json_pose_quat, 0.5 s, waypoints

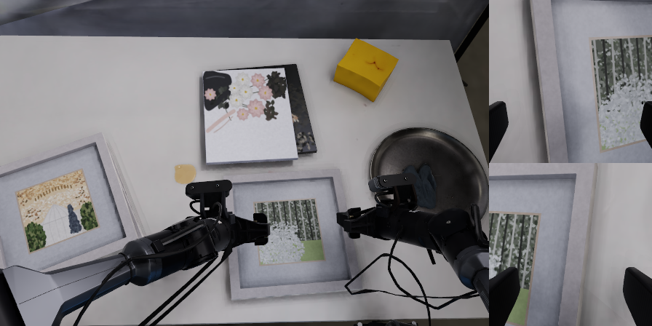R 238 -271 77, 41 31 -86, 15 -95 -28, 80. L 225 -20 81, 34 -29 -89, -8 -96 28, 100. Camera 1 3 860, 42 -6 -91, -5 -100 4
{"right": {"position": [0.238, -0.271, 0.077], "rotation": [0.153, -0.962, -0.042, -0.221], "gripper": 0.080}, "left": {"position": [0.225, -0.020, 0.081], "rotation": [0.149, 0.973, -0.015, 0.178], "gripper": 0.100}}

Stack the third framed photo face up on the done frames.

{"right": {"position": [0.225, -0.253, 0.073], "rotation": [0.170, -0.959, -0.052, -0.222], "gripper": 0.078}, "left": {"position": [0.221, -0.033, 0.074], "rotation": [0.142, 0.974, -0.013, 0.175]}}
